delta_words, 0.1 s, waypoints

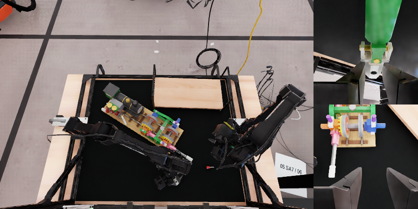R 240 826 216, -53 77 35, 54 -2 84, 28. L 86 994 35, 29 84 -45, 84 0 55, 17. Camera 1043, -1 91 41, 100 1 0

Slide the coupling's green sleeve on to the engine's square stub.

R right 0 tipaway 0 close 1 L up 11 tipaway 0 close 12
